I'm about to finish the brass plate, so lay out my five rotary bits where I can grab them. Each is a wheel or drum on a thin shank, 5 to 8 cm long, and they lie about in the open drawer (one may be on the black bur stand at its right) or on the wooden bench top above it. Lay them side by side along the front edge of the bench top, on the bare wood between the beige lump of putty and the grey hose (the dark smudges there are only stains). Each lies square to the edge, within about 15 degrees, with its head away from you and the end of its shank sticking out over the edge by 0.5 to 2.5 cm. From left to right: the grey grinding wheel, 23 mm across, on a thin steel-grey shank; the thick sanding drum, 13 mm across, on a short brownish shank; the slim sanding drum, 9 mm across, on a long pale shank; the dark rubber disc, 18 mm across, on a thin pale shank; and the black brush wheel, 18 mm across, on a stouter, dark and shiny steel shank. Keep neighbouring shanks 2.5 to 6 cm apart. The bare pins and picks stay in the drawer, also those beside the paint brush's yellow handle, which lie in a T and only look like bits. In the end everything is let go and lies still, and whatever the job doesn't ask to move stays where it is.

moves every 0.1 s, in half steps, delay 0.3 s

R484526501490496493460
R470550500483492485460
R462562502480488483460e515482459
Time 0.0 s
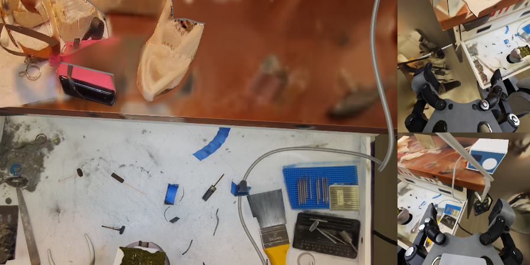C577 R563666262473526593596500528121e529688157 L342665256539559571587501451121e343665147

R461564499479488485460e523476452
R461566496476488482460
R460562498477488483472
R461560499480486483488e525478473
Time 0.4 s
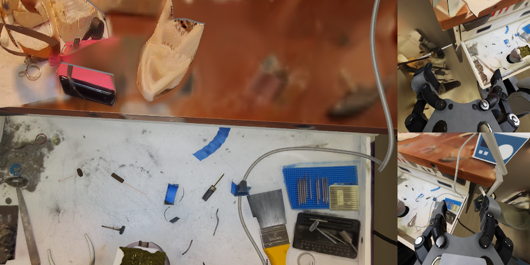C577 R557675262471538588594495533072e530687153 L342665256539559571587501451121e343665147

R462562497480486483500e534470468
R460566493477488483500
R459564495477488483500
R461560496480486483500e533474489
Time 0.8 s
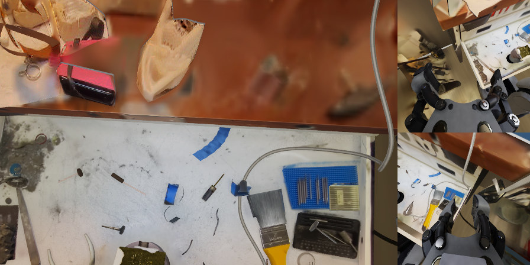C577 R550689262470554579590489542037e533683148 L342665256539559571587501451121e343665147

R462558497480486483500e543468489
R462564492479486482500
R462562492479486482500
R460560493479486482500e538478513
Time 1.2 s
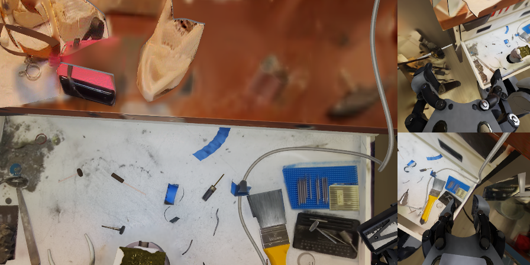C577 R543702261472568567585485550037e538679146 L342665256539559571587501451121e343665147

R462558494480486483500e544476518
R464562491480486480500
R467562491480486480500
R477534498488492489500
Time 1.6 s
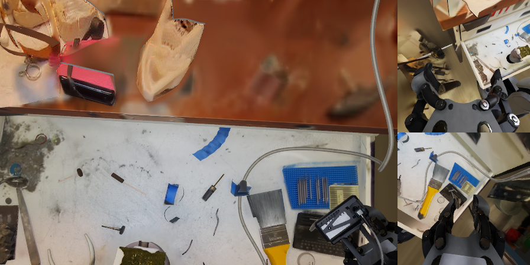C577 R536715259476581554578483560037e544676147 L342665256539559571587501451121e343665147

R484530498490494490500e525486523
R484536495487492488500e530484527
R482538494487490488500
R491522498494494491500
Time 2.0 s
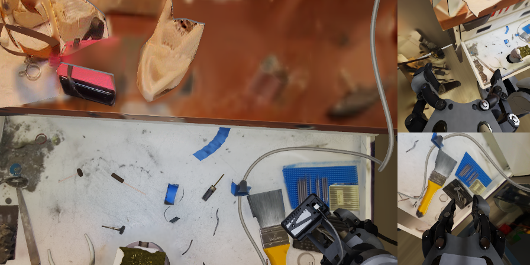C577 R530725257482589542572482567037e548675152 L342665256539559571587501451121e343665147

R493518500493494492500
R494518498492494491500e521488525
R493516500493496492500e524484525
R496514499496496492500
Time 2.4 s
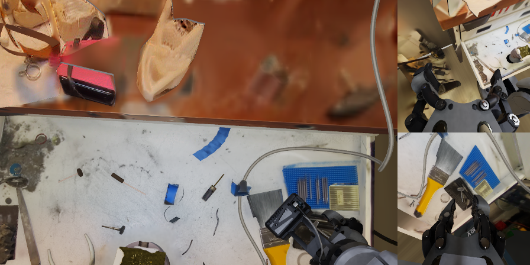C577 R527731256487593535567482572037e552674157 L342665256539559571587501451121e343665147

R497514498495496494500
R497514498495496494500
R497512500496496495500e517486520
R494512501496498495500e521484523
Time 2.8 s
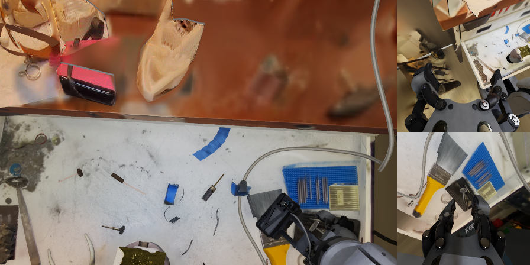C577 R526735255490595530564482575037e554672161 L342665256539559571587501451121e343665147

R503506500496498495500
hold
hold
hold
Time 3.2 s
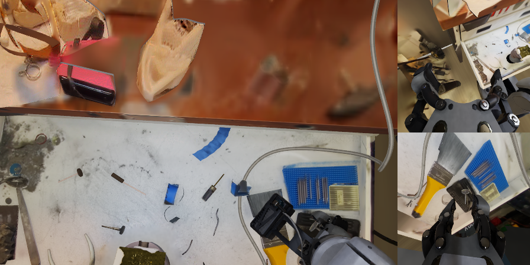C577 R525737255493596528562482577037e556671164 L342665256539559571587501451121e343665147

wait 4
R500506503
R502510504
R501512506500498500500
R500512507e510490510
R500512507502496501500e512488511
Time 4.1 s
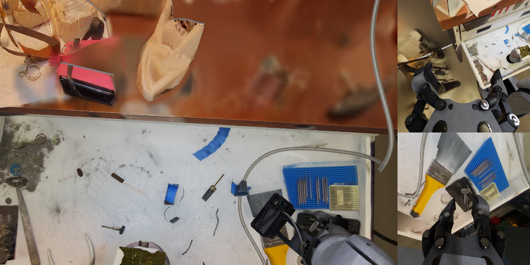C577 R526738255494596527561482577037e557670165 L342665256539559571587501451121e343665147

R505512506
R505512506
R501506506
R496508505
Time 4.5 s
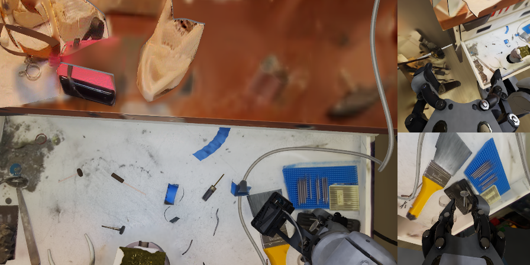C577 R526740256493596527559482578037e558670166 L342665256539559571587501451121e343665147

R496512505e505496506
R498514503e504496508
R502512504
R500512503
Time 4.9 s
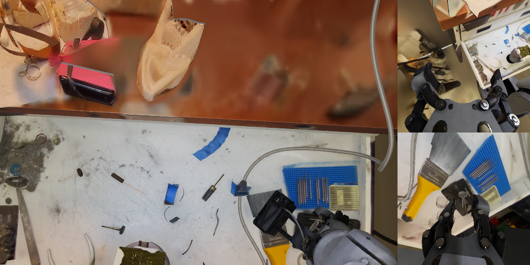C577 R526742257493596527559482579037e558670167 L342665256539559571587501451121e343665147

R498514503
R495514504
R495508504
R495506504
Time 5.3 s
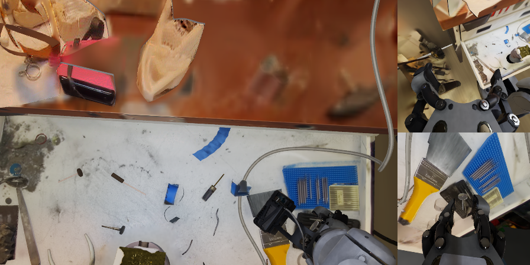C577 R527745257494596527559482579037e558670168 L342665256539559571587501451121e343665147

R498506503
R496508502
R496508502
R496508502
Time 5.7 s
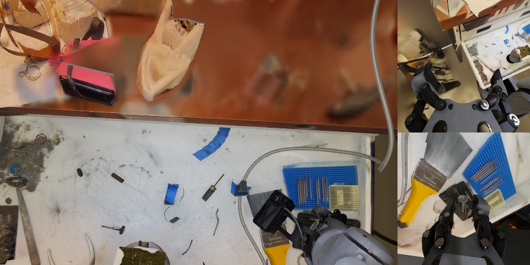C577 R527747258494596527559482579037e557670168 L342665256539559571587501451121e343665147

R496508502
R496508502
R496508502
R500500500
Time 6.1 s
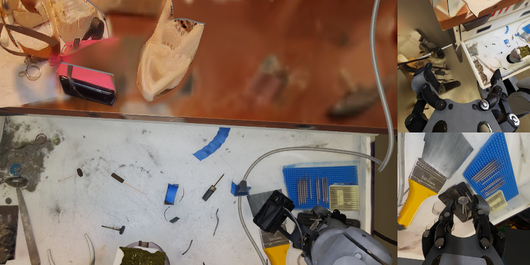C577 R527748258494596527559482579037e557671168 L342665256539559571587501451121e343665147

R500500500
hold
hold
R500498500
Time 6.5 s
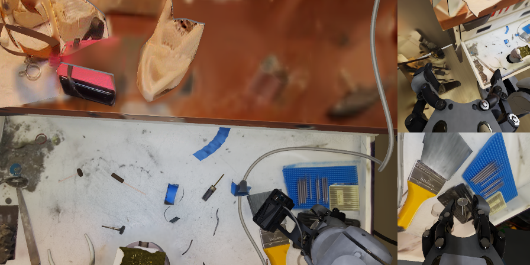C577 R527749259493596527559482579037e557671168 L342665256539559571587501451121e343665147

R500494500
R500494500500500500463
R499496502501500498463
R499498502501500498477
R497498500502500501480
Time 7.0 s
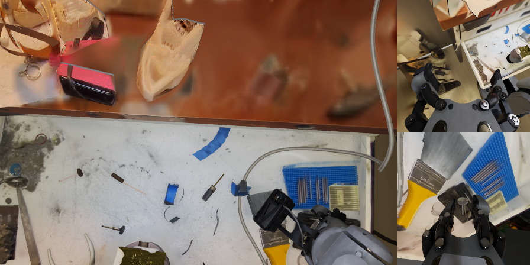C577 R527748258493596527559482579031e557671168 L342665256539559571587501451121e343665147

R497498500502500501480
R497498500502500501480
R499490502
R500480500
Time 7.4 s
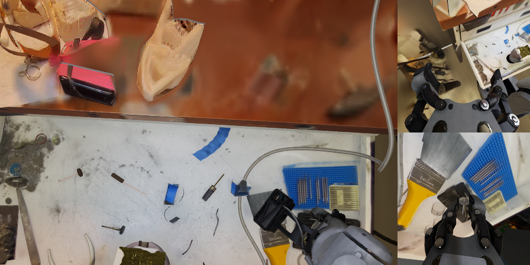C577 R527748258494596527559482578021e557671168 L342665256539559571587501451121e343665147

R502458501
R502442501
R502460504
R502484504
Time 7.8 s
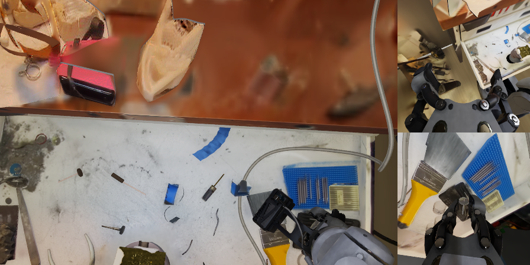C577 R526745258493596527559482578021e557670168 L342665256539559571587501451121e343665147

R500498500
hold
hold
R479458502500508503490
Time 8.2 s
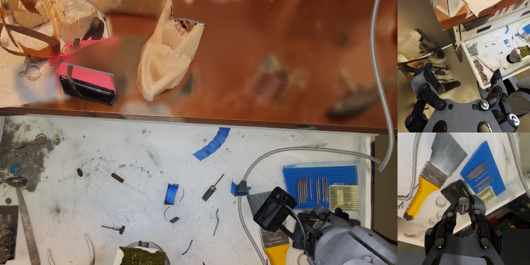C577 R527739258493596527559482578021e559668168 L342665256539559571587501451121e343665147

R455416504501514508490
R440394511506516512490
R443394510506516512490e513484529
R442394512508516513490e518480540
R452392514507518508490
R452394522505518511490
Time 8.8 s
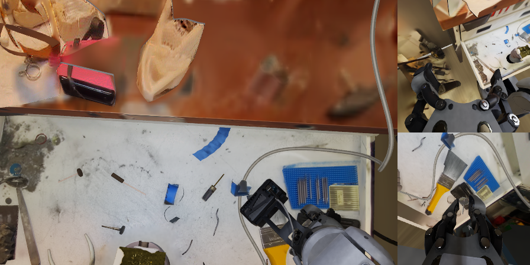C577 R518724258491595528569486571021e559668171 L342665256539559571587501451121e343665147

R457392531506518512490
R465390541506522509490e533406586
R463392547504522508490e522402591
R468392561505524506490
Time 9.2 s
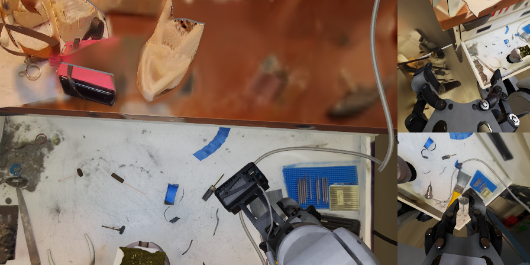C577 R507703261486594532580492560021e564660182 L342665256539559571587501451121e343665147

R466392567505526506490
R459402572502524507490
R459410579502524504490
R464430573499522502490
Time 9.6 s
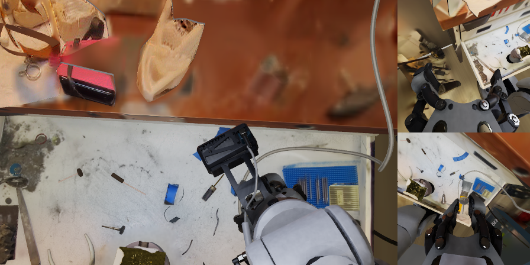C577 R499684269485593534590499544021e567643200 L342665256539559571587501451121e343665147

R470448565498518499490
R472466561497518498490
R472476561495520496490
R480486537497512498490
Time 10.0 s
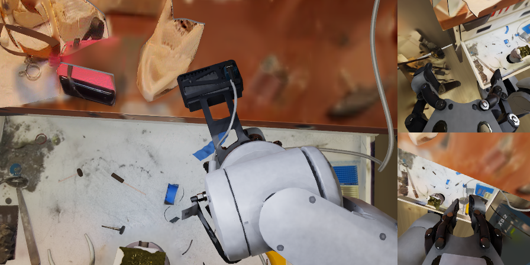C577 R491669282488593535596502528021e561627216 L342665256539559571587501451121e343665147

R482496534495510496490
R483506537492514497490e462462532
R483506537494514495490e459462529
R490500527498510496490
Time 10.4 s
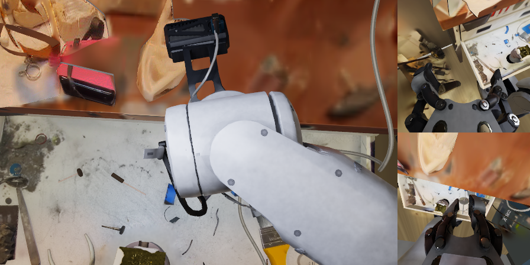C577 R487665292493594533599501517021e553619225 L342665256539559571587501451121e343665147

R490506520498508499490
R493512517497506498490
R495514514497506498490e480474510
R495514511497506498490e484468505
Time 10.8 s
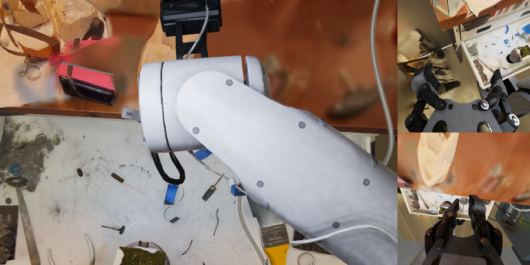C577 R485666298498596529600500508021e547613230 L342665256539559571587501451121e343665147

R501508513499506494490
R496508512
R495510511498504499490
R496508509e485478504
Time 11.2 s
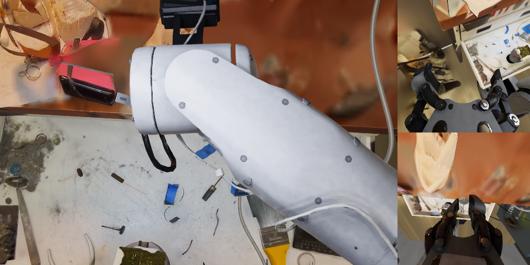C577 R484669300500596527600499504021e544610232 L342665256539559571587501451121e343665147

R498506506e490476500
R504498505
R500498503
hold
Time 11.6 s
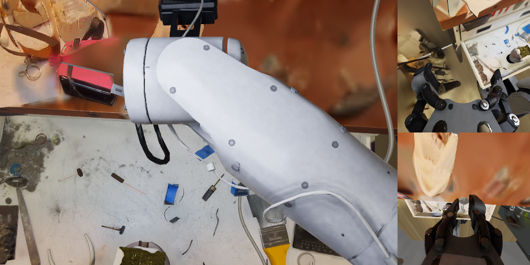C577 R483671301501597525600499501021e542608233 L342665256539559571587501451121e343665147

hold
R499506504
R500514507500502500490
R501518506
R501516506e492486501
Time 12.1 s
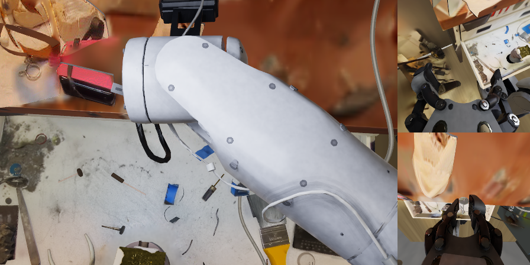C577 R484670302502596526600498501021e541607233 L342665256539559571587501451121e343665147

R501512506e490478500
R505508506
R502510504
R502510501
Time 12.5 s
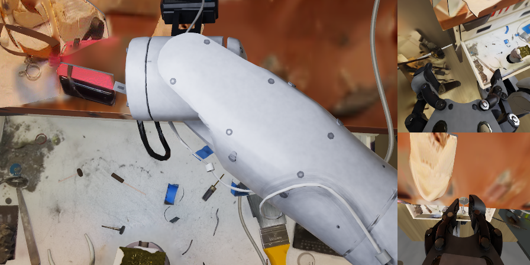C577 R483674302501597526600499501021e540607233 L342665256539559571587501451121e343665147

R500508500498500499514
R500504500498500499511e496492499
R500502500500500500509
hold
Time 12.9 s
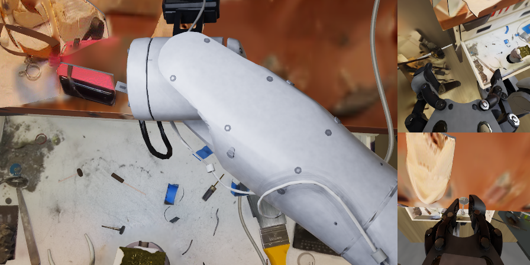C577 R484675303502596526600498500021e540606233 L342665256539559571587501451121e343665147

hold
hold
hold
hold
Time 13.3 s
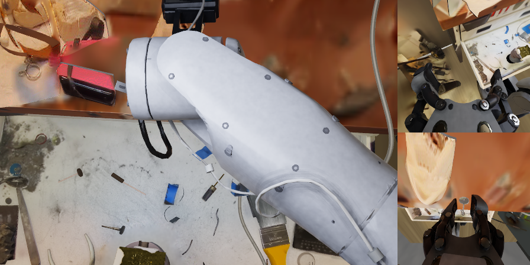C577 R484675303502596526600497501031e539605233 L342665256539559571587501451121e343665147

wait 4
R501486498
R500472497
R492450487504494495506
R482434477506486492506
R462460467511476488500e488448486
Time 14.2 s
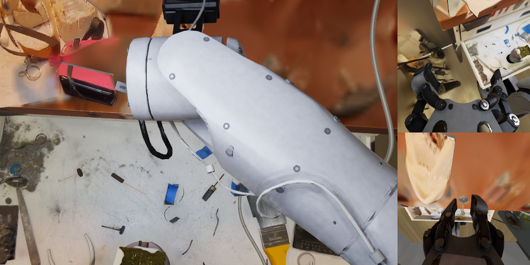C577 R484674303502597526600498500031e539604233 L342665256539559571587501451121e343665147

R450494460513470485500e483460493
R447518451510468483500
R446520453511468485500
R445526457509468487500
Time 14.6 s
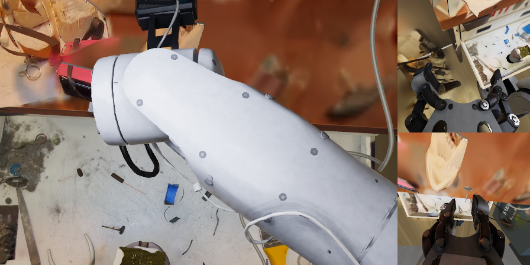C577 R479666298504595532599492511036e538596231 L342665256539559571587501451121e343665147

R444530459508470486500
R444540464507470488500
R446548468507468488500
R450554470504468488500
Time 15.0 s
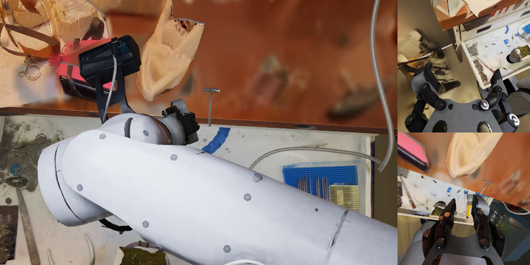C577 R469670290506592540593480531036e534594232 L342665256539559571587501451121e343665147

R450558473504468488500
R451560479503468490500
R450562480503466490500e451510519
R452560484503468490500e450512518
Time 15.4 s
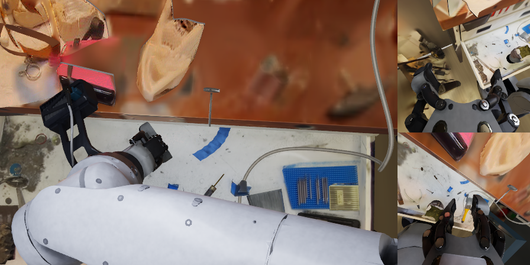C577 R459679284505589546583471548036e527596236 L342665256539559571587501451121e343665147

R456560485501468488500
R454562491500468490500
R455564494500470490500
R455564494500470493500
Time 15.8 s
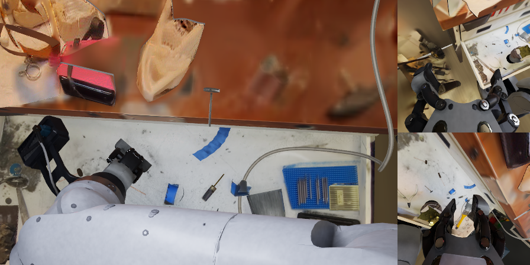C577 R449690281500588548567464565036e519598239 L342665256539559571587501451121e343665147

R454562496500468493500
R455562497499468492500
R456562500499470492500
R456564502499470492500
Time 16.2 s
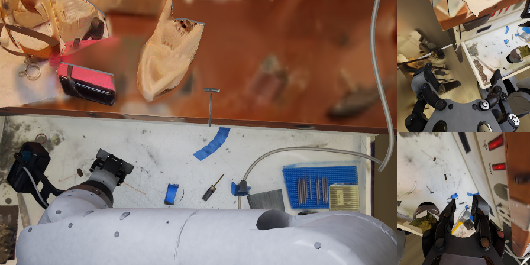C577 R440702280494587548549460578036e510604242 L342665256539559571587501451121e343665147

R456564502499468492500
R456562502499468492500e464550506
R455562504496468492500e466554505
R456564502493468492500
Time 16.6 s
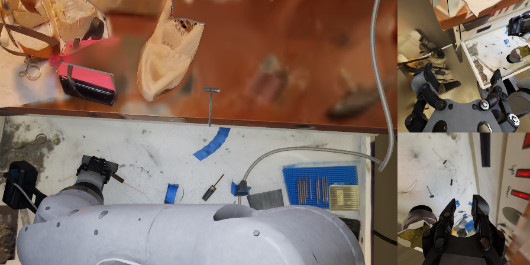C577 R431715281488588545528459587036e501610244 L342665256539559571587501451121e343665147

R458560506498470493500
R474538505499482494500
R476532502498482496500e487538498
R474532505498478496500e490544497
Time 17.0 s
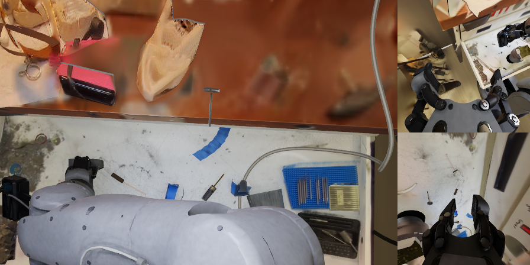C577 R422727282483590540504460592036e495619245 L342665256539559571587501451121e343665147

R476536502496482495500
R480526503498486496500
R484520501497486498500
R488518503497486498500e498530496
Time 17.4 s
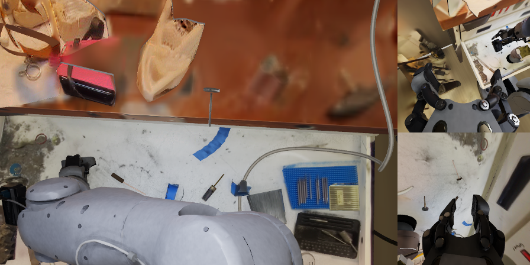C577 R418734283481591536489462592036e491626244 L342665256539559571587501451121e343665147

R489516505500488497500e502532497
R490516500498494499500
R494514501498494496500
R492510501500490497500
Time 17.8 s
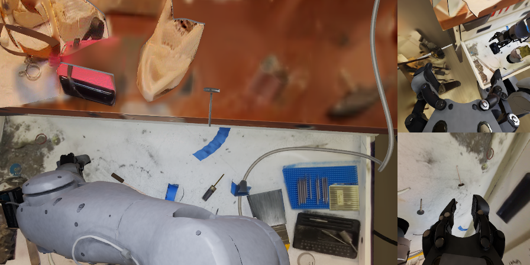C577 R415738283479592532479464591036e488630243 L342665256539559571587501451121e343665147

R489510502498490499500e498524496
R492510501498492499500e502526497
R497506500
hold
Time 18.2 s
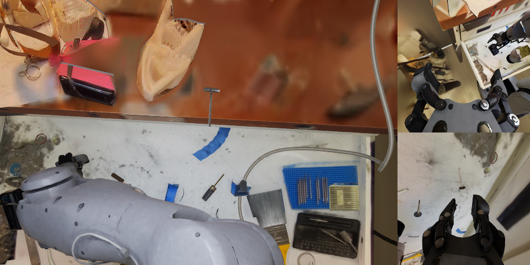C577 R413740283479593530472465590036e488633243 L342665256539559571587501451121e343665147

hold
hold
hold
R492522507500494500495
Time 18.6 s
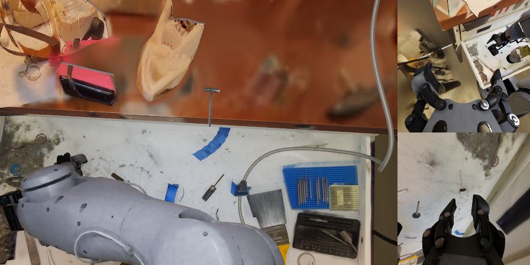C577 R413741283479593529470466589036e488636242 L342665256539559571587501451121e343665147

R488544513500488500495
R490544507500492500500
R492534501e491542486
R493522500500500500493e498536489
R495516496497502500493
R500508500500500500487
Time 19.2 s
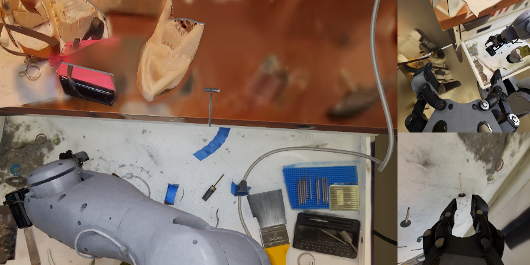C577 R411748286477593528466465587032e485641240 L342665256539559571587501451121e343665147

R497502500500500500490
R497502498500500500478
R497500498500500500482e504510498
R497500498500500500488e506510499
